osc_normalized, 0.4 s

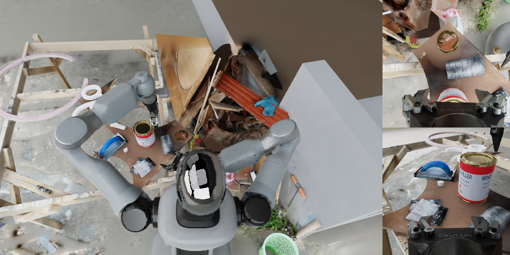R 330 150 82, 42 74 -52, 87 -49 0, 76. L 499 189 183, 3 -9 -100, -100 -7 -2, 89. Camera -187 41 1190, 54 -3 -84, -1 -100 2

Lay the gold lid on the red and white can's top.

[-0.002, -0.001, -0.003, 0.005, 0.003, 0.001, -0.49, 0.102, -0.591, -0.197, 0.102, 0.033, -0.112, -0.78]
